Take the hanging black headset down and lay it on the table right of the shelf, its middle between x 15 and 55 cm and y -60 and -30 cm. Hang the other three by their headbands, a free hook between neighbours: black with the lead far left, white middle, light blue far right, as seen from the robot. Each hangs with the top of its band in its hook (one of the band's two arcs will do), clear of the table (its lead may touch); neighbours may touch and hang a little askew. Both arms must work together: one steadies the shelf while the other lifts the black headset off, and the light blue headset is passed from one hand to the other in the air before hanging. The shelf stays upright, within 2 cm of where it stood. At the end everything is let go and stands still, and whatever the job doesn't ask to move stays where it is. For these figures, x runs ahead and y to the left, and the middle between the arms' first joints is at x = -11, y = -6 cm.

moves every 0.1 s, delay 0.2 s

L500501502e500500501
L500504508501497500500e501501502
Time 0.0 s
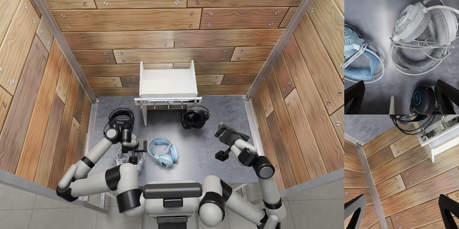C561 R568715350500562579412463529089e605742257 L455794350498600498400498494089e400734288

L500507517504493499500e502501505
L501510527506490498500e503502507
L500513534507489498500e505502511
L500514542510488499500e507501514
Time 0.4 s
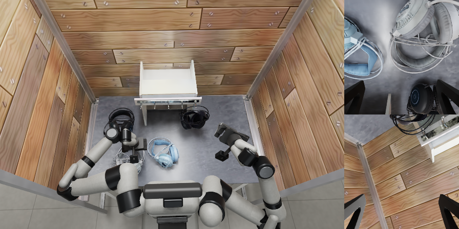C561 R568715350500562579412463529089e605742257 L455796354499600500401499488089e400734289

L501513548513489500500e508500516
L502513550515491500500e509499518
L501511553518493501500e510497519
L502508554520496502500e511496520
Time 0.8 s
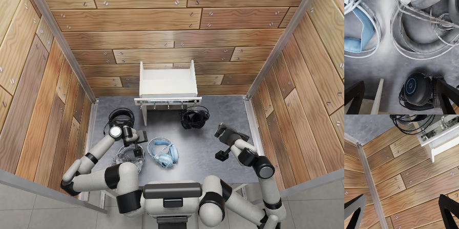C561 R568715350500562579412463529089e605742257 L454804370498599514404502472089e403734295

L504504554521500503500e512494521
L506499552522504504500e513493521
L509493548523508505500e512491519
L512488543522510506500e512490518
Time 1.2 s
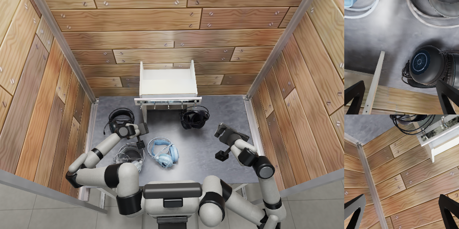C561 R568715350500562579412463529089e605742257 L453809390493592539405506469089e407732302

L514486536520512506500e512490516
L516485530518513505500e511491514
L515486523515512505500e509492511
L513489516511510504500e507494509
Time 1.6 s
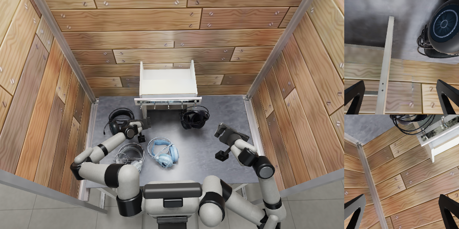C561 R568715350500562579412463529089e605742257 L456806405493576564401504484089e411729309

L510492510506507502500e505496505
L505495505503503501500e502498503
L503498501
L503500499
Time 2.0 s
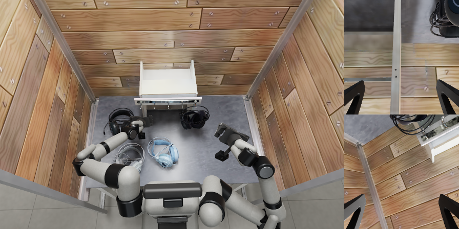C561 R568715350500562579412463529089e605742257 L460803411497568573400500496089e413727312

L502500500
L502499500
L502500500
L502500500
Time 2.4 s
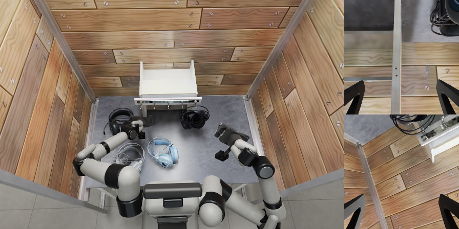C561 R568715350500562579412463529089e605742257 L460803411497567574400500496089e414726312

L502500500
hold
hold
hold
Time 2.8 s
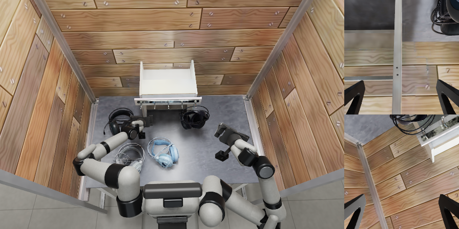C561 R568715350500562579412463529089e605742257 L460803411497567574400500497089e414726312

R501500501e500501500
R504501503500501503500e499502500
R508503507501501507500e498505499
R512503511502502510500e497508498
R517504514502503513500e496510498
R522504516503504517500e495513498
R526507518503505519500e494516497
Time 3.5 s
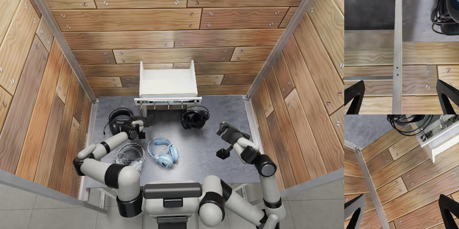C561 R570718353494562578416455529089e604745257 L460803411497567574400500497089e414726312

R528511520504506520500e492518498
R529515521505506522500e491520498
R531519521506506523500e489522498
R533522522506507524500e487523499
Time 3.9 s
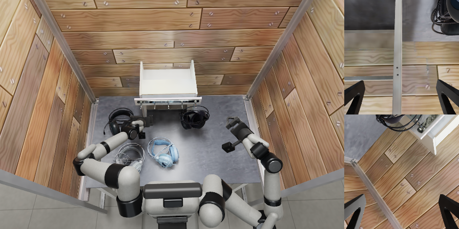C561 R579723361483557580432434532089e602751256 L460803411497567574400500497089e414726312

R530528522506507525500e486524501
R527532522507508525500e484525501
R523537522507508524500e482526502
R518540522507507524500e481526504
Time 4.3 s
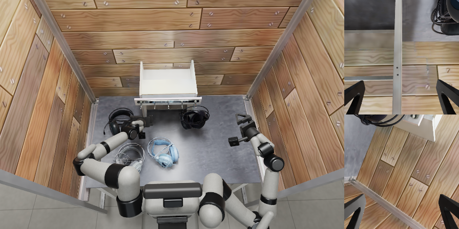C561 R589735371472544585461414532089e597760256 L460803411497567574400500497089e414726312

R512542521507507524500e479525506
R504542521507507523500e477525506
R496543521507506522500e476524508
R488540521507506520500e475522509
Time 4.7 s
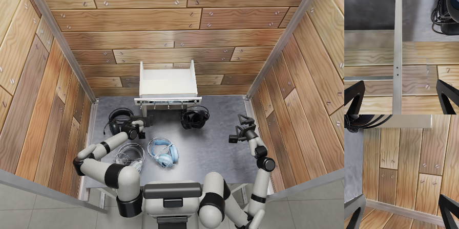C561 R593753380467527590495404527089e589770257 L460803411497567574400500497089e414726312

R482537520507505519500e475520509
R475531519507504518500e475518510
R471527518506504517500e475516510
R467521517506503515500e476514510
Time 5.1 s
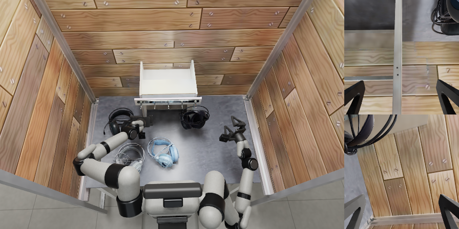C561 R585770388467510594524405519089e579778260 L460803411497567574400500497089e414726312

R466516515506502514500e477512511
R467511513506502512500e479510510
R468507512506502510500e481508509
R473504510505502509500e484506509
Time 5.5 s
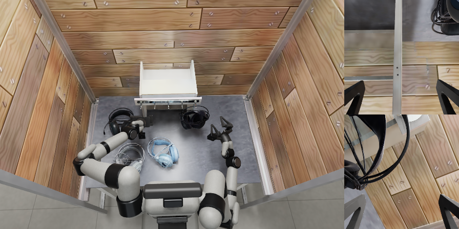C561 R570779394468496595544411511089e570784263 L460803411497567574400500497089e414726312

R479502508504501507500e487505507
R485501506503501505500e491503505
R491500504501501503500e495502503
R497500502e497501501
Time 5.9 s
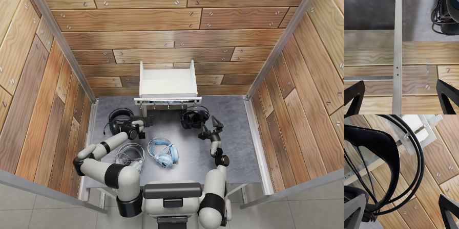C561 R558780396469486594554416505089e564786266 L460803411497567574400500497089e414726312

hold
hold
hold
hold
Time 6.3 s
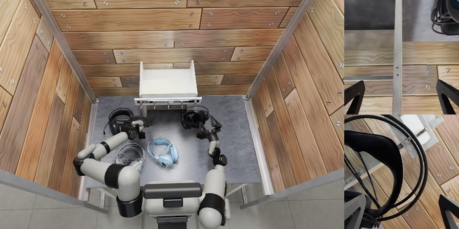C561 R557780397470486594556417505089e563786266 L460803411497567574400500497089e414726312

R499498506 L500504503500500500460
R498496511 L501508505500500500460
R495493514 L502509508500500500464
R496495514 L502510507500500500485
R497498510 L502506506
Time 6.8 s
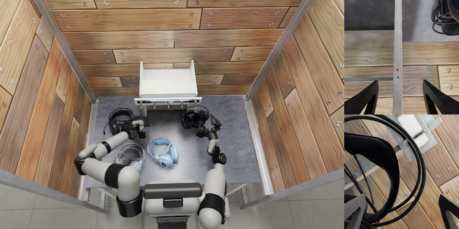C561 R556778399471485594555417504089e563787268 L460804412497567574400499497048e415727313

R497498511 L501505506
R496499513 L500506508
R495497515 L499507509
R496495514 L501508506
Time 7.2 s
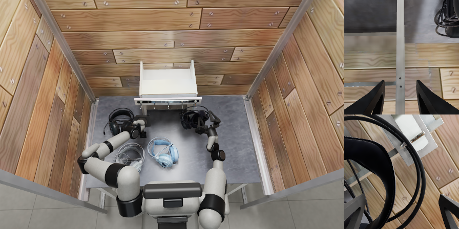C561 R555777404471485594555417504089e563787272 L461807415497567575400499497039e417730315

R496497514 L501508507
R495499514 L500508508
R495500514 L499508509
R498500509500500499460 L500505505499500500467
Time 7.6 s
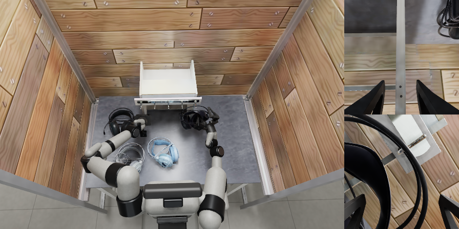C561 R553775409471485594555417504089e563786277 L461810418497566575400499496039e419733316

R500500504500500499460 L501503501499500500467
R500501501500500500460 L500500500499500500480
R499498500500499500460 L499500500499500500494
R499498500500499500460 L499500500499500500494
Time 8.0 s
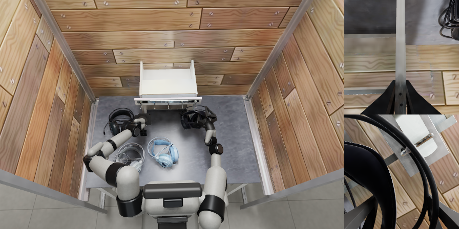C561 R553776412471486595554416505058e562786280 L461811419497566575400499496012e421734318

R499497500501499500460 L499500500500500500494
R499497500501500501460
R500492500
R500487500
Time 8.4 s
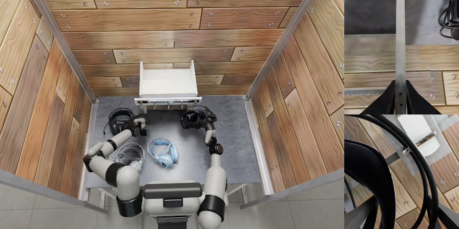C561 R553776412471486595554416505058e562786280 L461811419497567575400499497012e421734318

R499481500
R499480499
R499483496
R500488493
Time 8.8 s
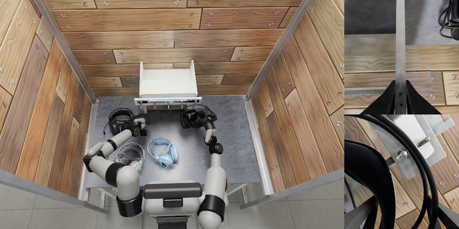C561 R552773412470488595554416506058e562786280 L461811419497567575400499497012e421734318

R500494489
R501498486
R501499484
R501499484
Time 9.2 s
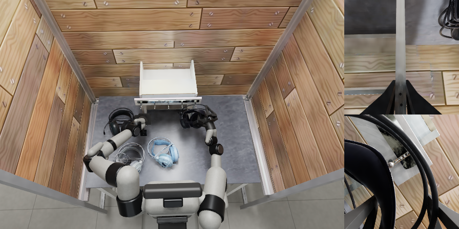C561 R552770409470486594555417505058e562787277 L461811419497567575400499497012e421734318

R501498484
R500498485
R503503489497499500490
R505509493494498500490
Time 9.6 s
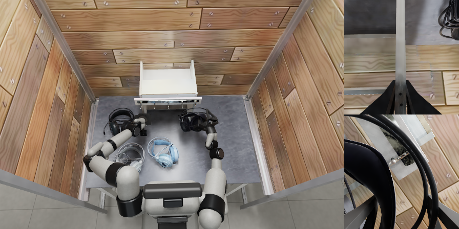C561 R552770404471486595555417505058e562787272 L461811419497567575400499497012e421734318

R508510495493498500490
R507510495494498501490
R507509494494498501490
R505507495495498501490
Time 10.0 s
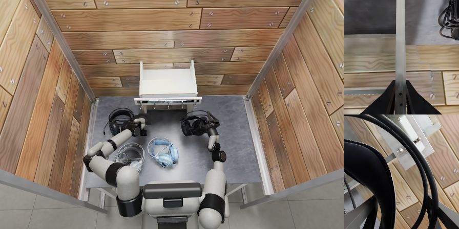C561 R555774401469494595556418513058e563787268 L461811419497567575400499497012e421734318

R506507496495498500490
R506508496494498500490
R508511495493498500490
R507511494493498501490
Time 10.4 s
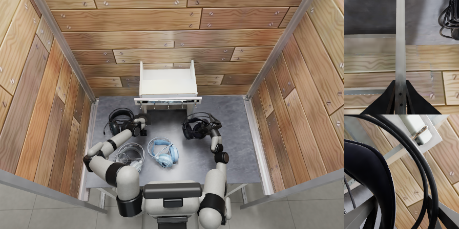C561 R557778400466501594556420521058e565786267 L461811419497567575400499497012e421734318

R507510494493498501490
R505508496495499501490
R505507496495498500490 L500500500500500500528
R506509495494498501490 L500500500500500500528
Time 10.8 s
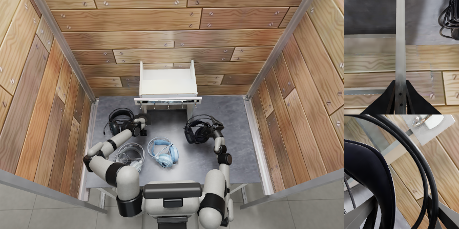C561 R561783398464511593556423531058e567785265 L461811419497567575400499497012e421734318

R509513495492498500490 L500500500500500500521
R508514495492498501490
R509514495492499501490e502499498
R507511496494499500490
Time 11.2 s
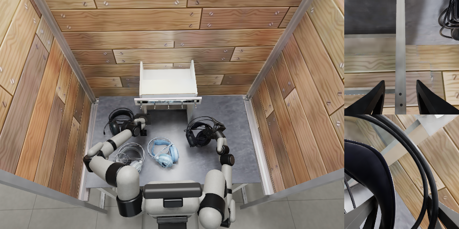C561 R563786396461518590555426539058e569784264 L461811419497567575400499497039e421734318

R506511497495499501490 L501497495499500500531
R507510497494499501490 L501493490499499500531
R507511497493499500490 L500491487499499500518
R507511497494500500490 L497493486499498501500
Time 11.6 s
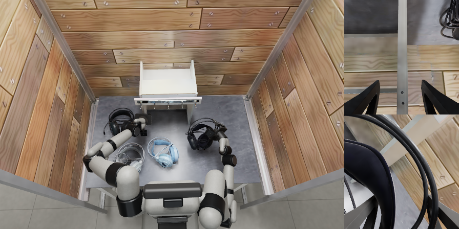C561 R565790395459525588555430546058e570784264 L462811418497567574400500497059e420734317

R507511497494499500490 L496491488
R508510497493499500490 L498490488499498500500
R507508498495500500490 L498493491
R506508499495500500490 L499498492498496500500
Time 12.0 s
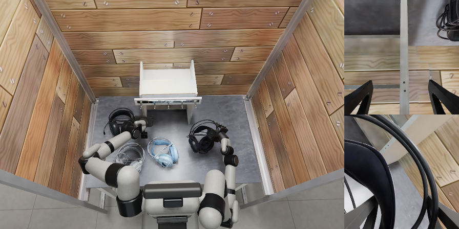C561 R567795394458533584554434553058e571783264 L463808413497568573400500496069e417731315

R508511499493499500490 L502502490496494499500
R510513498491499500490 L505503488495493498500
R510513498491499499490 L505503488495493498500
R507510498493499500490 L504503489496494499500
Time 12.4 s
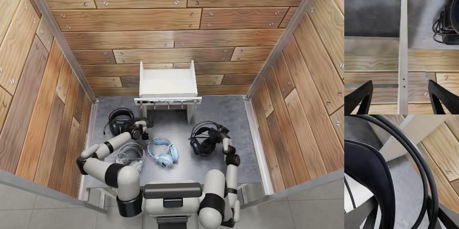C561 R570799393457540581553439559058e573783265 L463807410493571570401501490069e416730314

R509511499492500499490 L504503489496494499500
R509512499491500499490 L505504487495493498500
R510513500491500499490 L506505486494493497500
R509514500491500499490 L507505485494493498500
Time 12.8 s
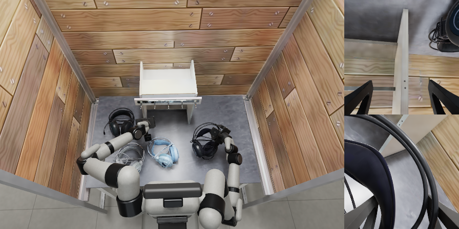C561 R572803392456550575552446566058e576782266 L465807406489575566402502481069e416730314

R507511500493500499490 L504503490496495499500
R506510500492500498490 L505503489496495498500
R507513500490500498490 L506505487495493498500
R509514500490500497490 L508505485494492498500
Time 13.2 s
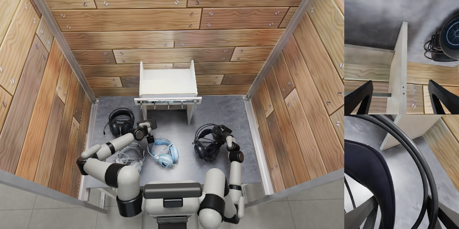C561 R575808392457558569552453571058e578780269 L467808402486579560404504473069e416730313

R510514500490500497490 L508504485494492498500
R506509500493500498490 L507503490496496498500
R507509501493501498490 L506503490496496498500
R508513500491501498490 L506504487495493498500
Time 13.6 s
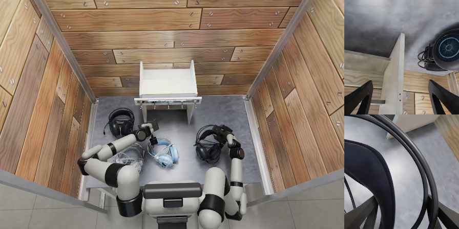C561 R578813392459567561551461577058e581779272 L469809398483583553407504463069e416732313

R509515501490501498490 L508503485494492498500
R510514501490501497490 L510504485494493497500
R510513501489500497490 L509504485494492497500
R511513501489500497490 L508504485494492498500
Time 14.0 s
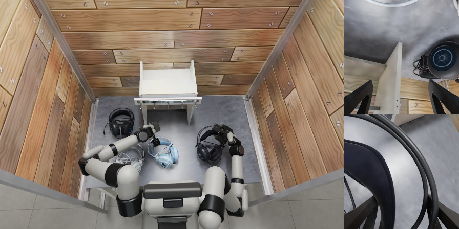C561 R580818392461575554551469580058e584777276 L471810393481587546411504455069e417733313

R511513501490501497490 L509503485494493498500
R510512501490501497490 L509503486494493497500
R507507500493500498490 L506502491496495498500
R509507501493500498490 L505502491496495498500
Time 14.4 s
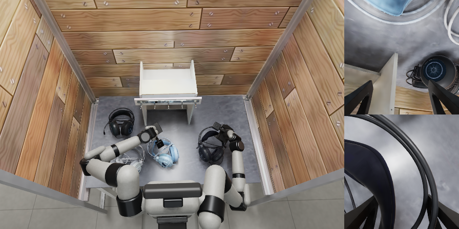C561 R582823393463583542550479584058e586774282 L474812388479591537416503446069e417735314

R510512500491501498490 L507502489495493498500
R511514499489501497490 L509502486494492498500
R511512500490501497490 L510502486494492497500
R511511501490501497490 L509502486494492497500
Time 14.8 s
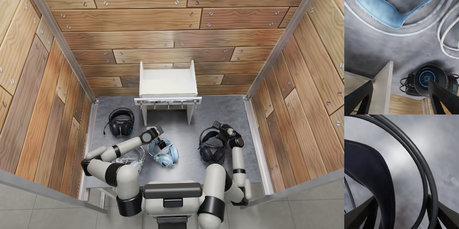C561 R585828393465588533550488586058e588772287 L475813384479593530421502439069e418737314

R512511501490501497490 L508503486494492498500
R511511501489501497490 L508503486494493498500e504498505
R512511501489501497490 L509502486494493497500e504495506
R507505502494501498490 L505501491496496499500
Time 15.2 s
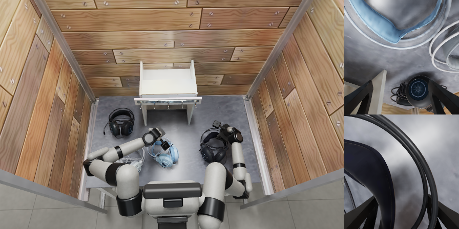C561 R588833393469593520550498586058e589769294 L478814379480596520428499430069e420739314

R505506502494501499490 L504500494497495499500
R505511500491501499490 L505503488495493499500
R508513501490501498490 L507504484493492498500
R508510502491500498490 L509504483493493497500e505495506
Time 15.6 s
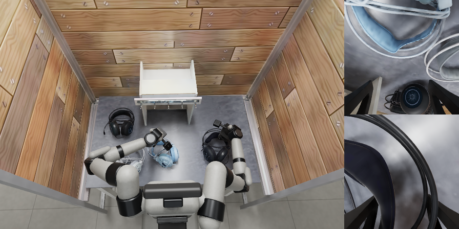C561 R591837393472595510551506586058e588765301 L480814376481597514434498425069e421738315

R503504503494500499490 L506502489496496498500e504490507
R500500503 L505500493497496499500
R498499501 L505500492496493499500
L507503486493492498500
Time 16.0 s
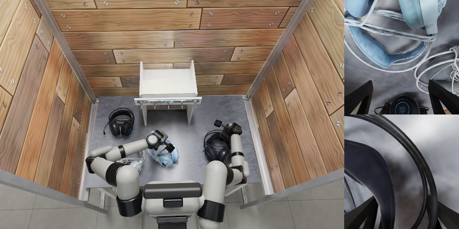C561 R594841393474597501553514584058e586762309 L483816370484599505440494420069e422738317

R500502497e505495500 L507503485493492498500e505496505
R501502497e505494501 L505501491496495499500e504491506
R503499500 L505500494498497499500
R506497501 L505500494497495499500
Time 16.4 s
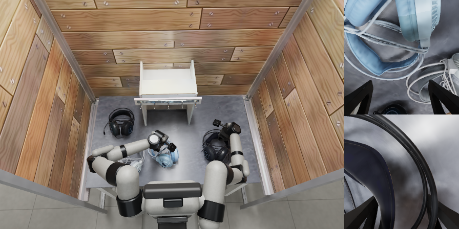C561 R591841393473596499551515584058e586761310 L486817365486599496449489415069e423738318

R502499501 L505502490496495498500
L506502490496496498500e504494505
L504502490496495499500e504492506
L503500494497496500500
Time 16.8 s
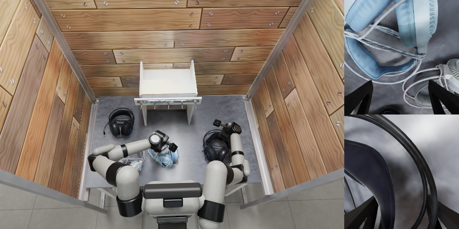C561 R593840393474597500552514584058e587761310 L487818363489599492453488412069e424737319

L503499497498497499500
L503501495497497499500
L502501495497497499500
L503501494497497499500e503494504
